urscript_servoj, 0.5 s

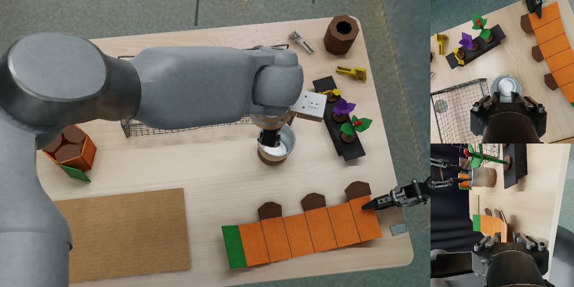R joints -20 33 -78 54 88 -30 -70, 292 -290 34, -9 87 -48, 5 -48 -88, 27. L joints 164 88 -87 -73 -46 38 34, 442 -113 88, 4 -15 -99, -94 34 -9, 26. Camera 100 46 1077, 33 -4 -94, -11 -99 0
servoj([-0.3465, 0.5741, -1.3681, 0.9460, 1.5406, -0.5306, -1.2293]) # right
rq_move(188) # right
servoj([2.8568, 1.5297, -1.5244, -1.2799, -0.8027, 0.6588, 0.5981]) # left
rq_move(191) # left

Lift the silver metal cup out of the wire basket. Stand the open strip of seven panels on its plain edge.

servoj([-0.3182, 0.5808, -1.4293, 0.9434, 1.5817, -0.5112, -1.2306]) # right
rq_move(190) # right
servoj([2.8828, 1.5969, -1.4333, -1.1933, -0.8818, 0.5843, 0.5425]) # left
rq_move(194) # left
